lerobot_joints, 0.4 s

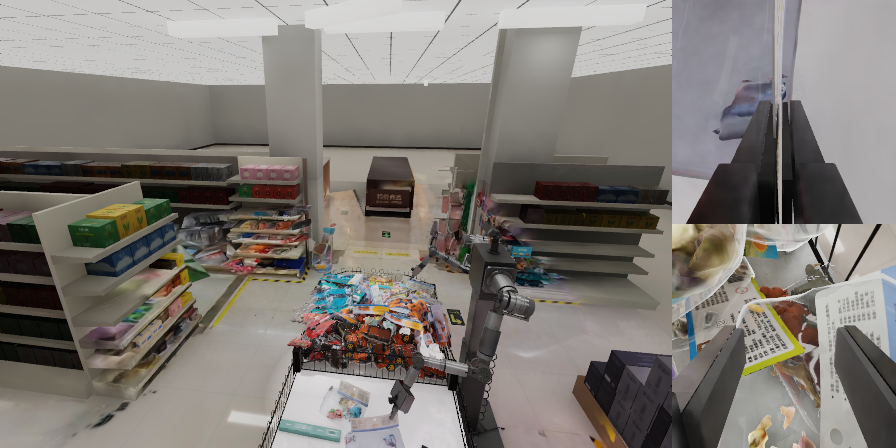R joints 94 -52 -70 -105 35 88 19, 403 -599 205, 48 -12 -87, -42 -90 -10, 34. L joints -104 -69 98 -83 4 73 -21, 576 703 144, 40 39 -83, 28 -91 -30, 1. Camera 668 1935 1596, 14 -93 -34, -99 -15 0
{"right_j1.pos": 93.9, "right_j2.pos": -52.5, "right_j3.pos": -70.5, "right_j4.pos": -105.5, "right_j5.pos": 34.5, "right_j6.pos": 88.5, "right_j7.pos": 19.2, "right_grip.pos": 42, "left_j1.pos": -103.9, "left_j2.pos": -68.5, "left_j3.pos": 98.3, "left_j4.pos": -83.3, "left_j5.pos": 4.0, "left_j6.pos": 73.0, "left_j7.pos": -20.9, "left_grip.pos": 1}

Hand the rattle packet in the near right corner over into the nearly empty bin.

{"right_j1.pos": 86.9, "right_j2.pos": -48.7, "right_j3.pos": -70.0, "right_j4.pos": -104.6, "right_j5.pos": 35.8, "right_j6.pos": 87.0, "right_j7.pos": 17.5, "right_grip.pos": 40, "left_j1.pos": -103.9, "left_j2.pos": -68.5, "left_j3.pos": 98.3, "left_j4.pos": -83.3, "left_j5.pos": 4.0, "left_j6.pos": 73.0, "left_j7.pos": -20.9, "left_grip.pos": 0}
